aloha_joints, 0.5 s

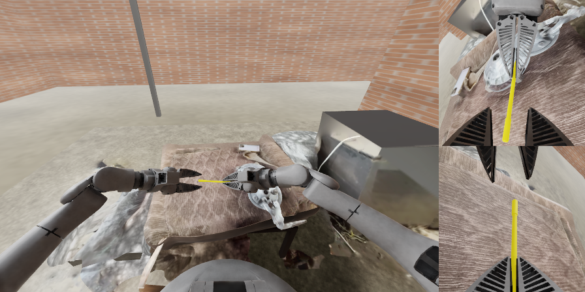R joints -33 -44 -34 -105 -10 -5 41, 576 -5 209, 47 70 -54, 78 -5 62, 6. L joints 51 47 6 -107 7 -9 -52, 543 117 251, 49 -71 -51, -76 -5 -65, 43. Base. Camera 38 24 754, 84 0 -54, -1 -100 -1
[0.893, 0.824, 0.102, -1.863, 0.115, -0.161, -0.907, 0.36, -0.577, -0.771, -0.590, -1.825, -0.171, -0.093, 0.710, 0.05, 0.000, 0.000, 0.000]

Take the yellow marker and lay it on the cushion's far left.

[0.810, 0.827, 0.148, -1.814, 0.136, -0.200, -0.936, 0.37, -0.562, -0.802, -0.584, -1.755, -0.181, 0.041, 0.699, 0.00, 0.000, 0.000, 0.000]
